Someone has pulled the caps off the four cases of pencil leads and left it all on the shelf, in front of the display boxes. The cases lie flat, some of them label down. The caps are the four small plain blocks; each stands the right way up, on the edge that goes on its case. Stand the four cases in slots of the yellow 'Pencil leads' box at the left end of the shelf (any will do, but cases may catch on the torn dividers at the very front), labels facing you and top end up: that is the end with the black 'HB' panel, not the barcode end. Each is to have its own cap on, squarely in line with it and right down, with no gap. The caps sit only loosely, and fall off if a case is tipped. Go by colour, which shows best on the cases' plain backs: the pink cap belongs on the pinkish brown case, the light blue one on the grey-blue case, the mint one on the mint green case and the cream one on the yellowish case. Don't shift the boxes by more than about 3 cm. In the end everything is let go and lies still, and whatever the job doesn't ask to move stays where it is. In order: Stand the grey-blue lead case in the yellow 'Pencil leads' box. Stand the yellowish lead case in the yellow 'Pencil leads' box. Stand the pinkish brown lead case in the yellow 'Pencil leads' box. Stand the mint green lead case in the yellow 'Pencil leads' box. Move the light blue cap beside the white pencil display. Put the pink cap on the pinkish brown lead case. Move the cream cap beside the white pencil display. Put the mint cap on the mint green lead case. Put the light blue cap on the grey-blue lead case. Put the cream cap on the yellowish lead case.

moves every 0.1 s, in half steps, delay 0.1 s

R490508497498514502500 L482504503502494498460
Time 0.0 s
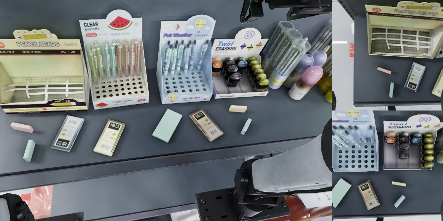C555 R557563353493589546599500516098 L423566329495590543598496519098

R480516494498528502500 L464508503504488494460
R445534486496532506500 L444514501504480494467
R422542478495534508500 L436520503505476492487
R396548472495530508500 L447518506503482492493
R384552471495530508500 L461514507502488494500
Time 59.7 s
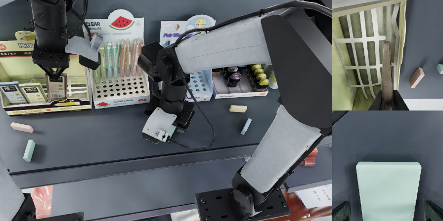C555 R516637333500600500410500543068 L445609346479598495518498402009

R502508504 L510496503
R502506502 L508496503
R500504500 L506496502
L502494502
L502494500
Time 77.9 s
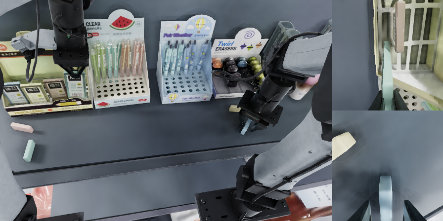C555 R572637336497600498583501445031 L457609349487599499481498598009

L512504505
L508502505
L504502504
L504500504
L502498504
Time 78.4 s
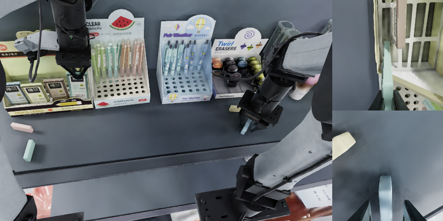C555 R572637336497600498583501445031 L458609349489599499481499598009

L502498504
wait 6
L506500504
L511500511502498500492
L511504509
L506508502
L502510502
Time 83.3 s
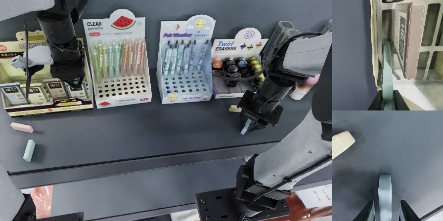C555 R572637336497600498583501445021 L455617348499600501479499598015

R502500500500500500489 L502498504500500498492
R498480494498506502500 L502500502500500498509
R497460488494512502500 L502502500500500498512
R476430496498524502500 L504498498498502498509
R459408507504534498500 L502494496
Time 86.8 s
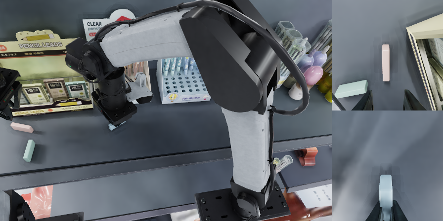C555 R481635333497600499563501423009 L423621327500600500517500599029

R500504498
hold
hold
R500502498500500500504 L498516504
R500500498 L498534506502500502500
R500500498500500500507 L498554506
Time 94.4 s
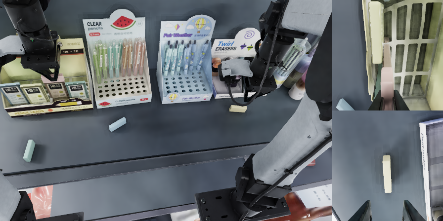C555 R569623351499600498505502600030 L443612349499600500479499598009

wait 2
R502516504502496500500
R503534508504494500500
R501552508504494500500 L500500500500502500504
R500568502502492500500
R498564500502494500500 L500500500500502500520
R500556504504494498500 L498494502502500500518
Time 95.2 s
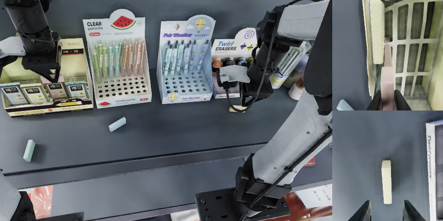C555 R570630351499600497504503600030 L443613348499600500480500598016

R500544506504496498500 L498488502502500500510
R500538504 L498484502
R498528500 L498484502
R498518498 L498484502
R498512498 L498484502
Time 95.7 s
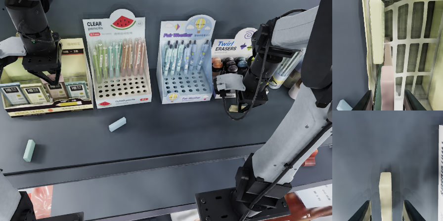C555 R570636351499600498504502600030 L443613348498600500480500598029

R498510498 L498484502
R498510496 L498488500
R498510496 L498492498
R498508496 L498494496
R500504498 L500496498
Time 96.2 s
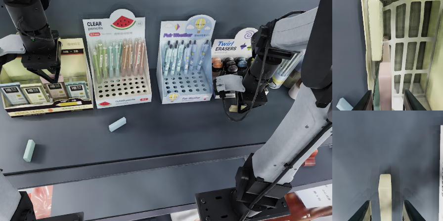C555 R570637351499600499503502600030 L443612349498600500480499598029

hold
hold
hold
hold
hold
R500500498500500500486 L500476500500510500500
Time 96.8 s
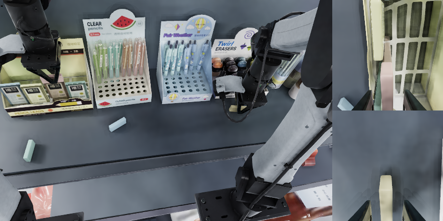C555 R570637351499600499502501600030 L443611349498600500480500598029

R500500498500500500486 L500456500500520500500
R500500498500500500482 L493452483500554500500
R500498502500500500489 L485462463498584502500
R498476496498504500500 L477488432494608502500
R499456490494508502500 L471510413490620503500
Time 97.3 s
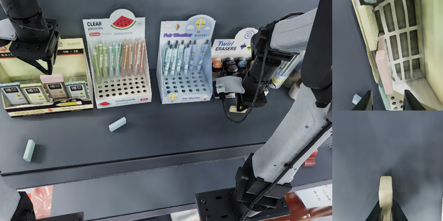C555 R570638351499600498502502600009 L443603348499600505506496600029

R475426492498512500500 L470532405488628503500
R450400500504514498500 L473542414492634503500
R401418486506510498500 L472552422496634502500
R366450467502504500500 L472556427500630500500
R348482450498502500500 L473562436500618500500
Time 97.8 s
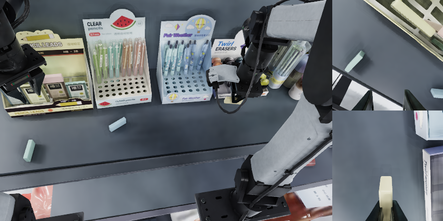C555 R559627350499600500502500600009 L438607327499600498572501569029

R346498441494504500500 L474564444502606500500
R350498446496506500500 L479562456502586500500
R351494454500506500500 L481556464504570500500
R355496458502502500500 L485544481504548500500
R352498466502500500500 L487534491504532500500
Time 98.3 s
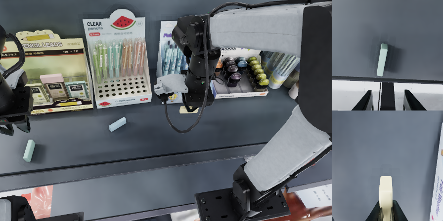C555 R527627339500600498490502599009 L434617312500600497598501522029

R363496479504500502500 L490524501504518500500
R375494488506498504500 L494518505504510500500
R408506497506502504500 L496516506502506500500
R432520503506502504500 L496514506
R461534505504506504500 L496514504
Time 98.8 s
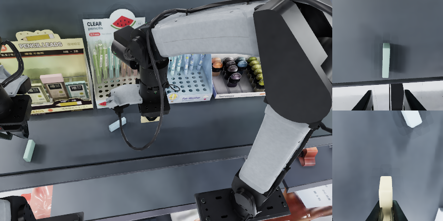C555 R503629333501600498481502598009 L433619311500600498599501511029

R477538508504506502500 L498514504
R485532509504506502500 L498514502
R490526505 L498510502
R492518503 L498506502
R492514503 L500504502
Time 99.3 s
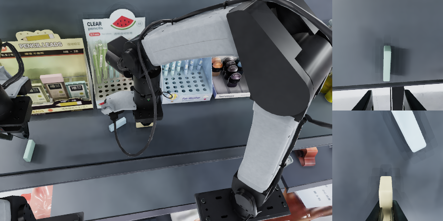C555 R501635333501600498482502598009 L433620312499600499599501510029

R494510502
R494508502
R494506502
R494504502
R494504502
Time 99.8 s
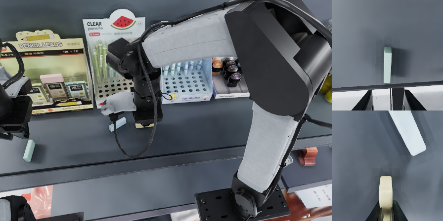C555 R500636333500600499482501598009 L432621312499600498599501510029

R494504500
R496504502
R496502502
hold
hold
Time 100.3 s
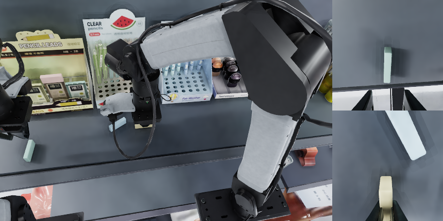C555 R500636333500600499484501599009 L432621312499600498599501510029

hold
R500500502500500500504 L500518500502504500500
L498536502504508500500
R500500502500500500507 L498552500504508500500
L496558504504508500500
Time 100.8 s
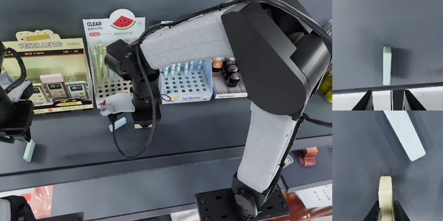C555 R500636333500600499484501599013 L433624311500600497600500509029

R500496500500500502516 L493552509506506502500
R500494500500500502514 L493546511508504503500
R500494500500500502508 L493536511508502503500
R500494500 L493530511506500502500
R500494500 L493518511
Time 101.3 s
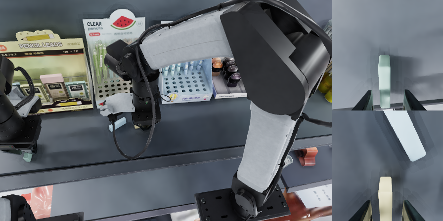C555 R500637333500600499484501599029 L433634309500600496600500506029

R500494500 L495508512
R500496500 L495502510
R498496500 L496502506
R498496500 L496502504
R498496500 L498502502
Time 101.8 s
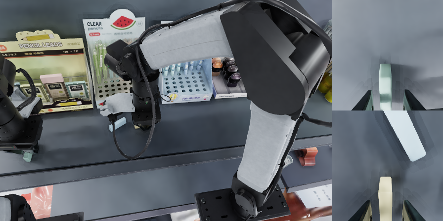C555 R500637333500600499484501599030 L433635310500600498600501506029

R498496500
R498496500
R498496500
R498496500
R498496500
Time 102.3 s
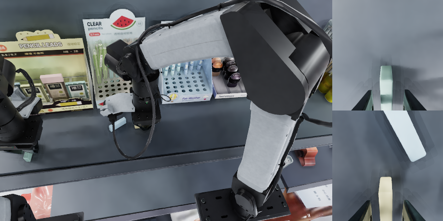C555 R500636333500600499484501599030 L433636310499600498600501506029

R498496500
R500496500
hold
hold
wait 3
R506480498498500498500 L500498500500500500486
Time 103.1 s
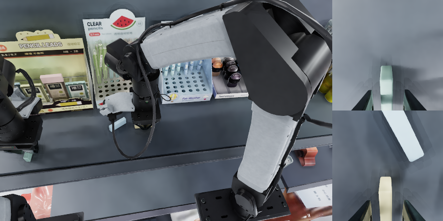C555 R499636333499600499484501599030 L433636310499600498600501506029

R510460499498502496500 L500498500500500500486
R524438506500510498500 L500498502500500500482
R533424513504518500500 L500498502500500500490
R581430519506536500500 L503478492496504498500
R617438519506548498500 L505456482492508497500
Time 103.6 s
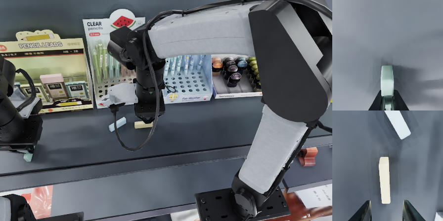C555 R502627334498600501488499599030 L433636310499600498600501506009

R647448520506558498500 L510412499496528498500
R659456515502562498500 L514378521502546498500
R657460517502562500500 L536386549502578498500
R653460520502562502500 L560412557496604498500
R641464517502558502500 L574442556490622499500
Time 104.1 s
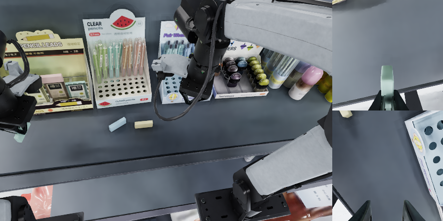C555 R531613341495599509530493595030 L435618316498600503598503482009

R629466514502554504500 L574454558488628501500
R605470515502544506500 L571452566492626501500
R587468519504536506500 L572448572494624502500
R557474519506524504500 L567452570496610502500
R539480515504514502500 L563458563496598504500
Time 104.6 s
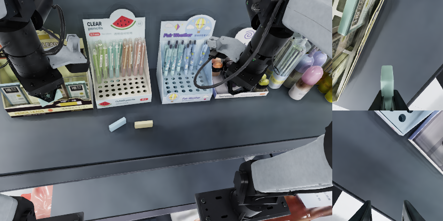C555 R556606344496599513564492577030 L449608331498600503558504418009

R519490510502506502500 L549474558496572504500
R507492509 L539486559496554502500
R503496508 L518508552496532502500
R501498508 L504520545496518500500
R501498510 L498528526496510500500
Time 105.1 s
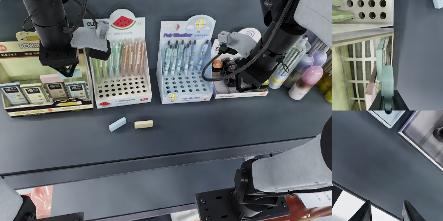C555 R559605345496599514568492573030 L456604344497600504523505403009

R501498510 L496528522498504498500
R501498508 L497522518
R502500506 L499524510
R502502506 L504524504
R502502504 L506520502
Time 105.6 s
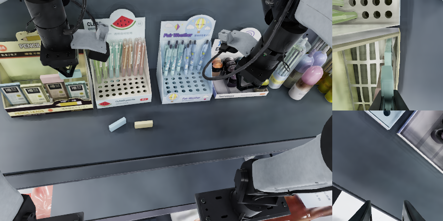C555 R559604345496599515567492574030 L454607346497600504521504402009

R500504504 L505514506
L506512504
L506512502
L506508500
L504504500
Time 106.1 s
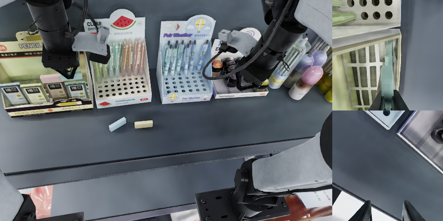C555 R559604345496599514567492574030 L455608347497600503521504402009

L504502498
L504502498
hold
hold
hold
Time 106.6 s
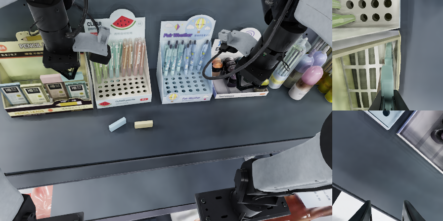C555 R559604346496599515567492574030 L455609347498600503521503402009

hold
L504502500498500502500
L508504501
L508506501
L508502501498500502500
L506498500
hold
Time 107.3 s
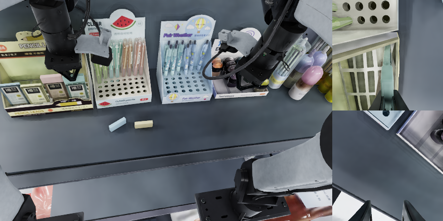C555 R559604346496599515567492574030 L456610347498600501520501402009

L502496500
L502494502
L502494502
L500494502
L500494502
L498494502
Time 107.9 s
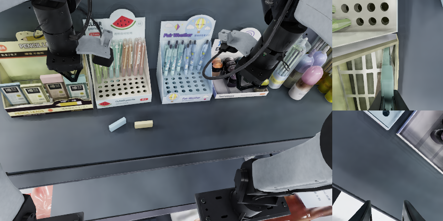C555 R559604346496599515567492574030 L456611347498600501520501402009

L498494502
L498496500
hold
hold
hold
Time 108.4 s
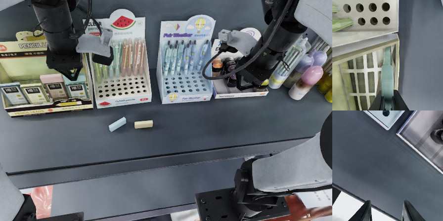C555 R559604346496599515567492574030 L456610347498600501521501402009

hold
hold
L496500500500498500500
L492500499
L492500499
L494500500
L496500500
L496500500
L496500500
L496500500
L496500500
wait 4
L500502500
L500506498498500500500
L500510498
L500512500496500500500
L500516498
L500520498492500499500
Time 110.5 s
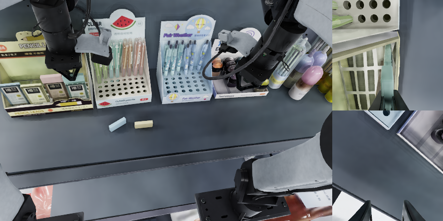C555 R559604346496599514567492574030 L455610347497600500521501402009

L500516498494500500500
L500514498
L502508498
L502506498
L502506498
L502506498
L502506498
L502506498
L502504498
L502504498
L500504498
L500504498
L500504498
hold
L500504498
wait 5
L500502500498500500505
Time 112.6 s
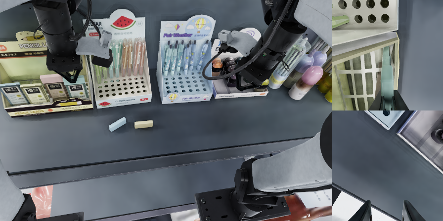C555 R559604346496599514567492574030 L455612347497600498521499402009

L500502500498500500505
L500502500498500500520
L500494502502500500517
L502482504504500500509
L502476504
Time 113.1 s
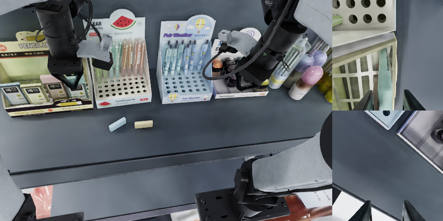C555 R559604346496599514567492574030 L455614346497600495521496402029

L502476504
L502478504
L501478508506500498500
L501478508508500499500
L501478508508500499500
L501478508508500501500
L501478508506500500500
L502480506506500500500
